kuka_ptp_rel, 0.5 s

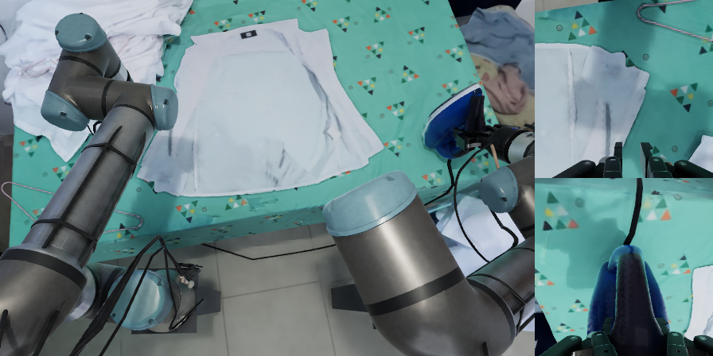R joints 22 -113 143 -126 -51 -80, 389 -463 165, 62 17 -77, -24 97 2, 47. L joints 80 -96 118 -112 -90 -10, 436 363 173, 0 0 -100, 0 100 0, 21. Camera -12 46 1013, 32 -1 -95, -2 -100 0

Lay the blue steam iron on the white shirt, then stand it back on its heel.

R: PTP_REL {A1 -5.90, A2 -1.14, A3 3.06, A4 3.26, A5 4.56, A6 -7.63}
R: GRIP(7.9)
L: GRIP(22.0)
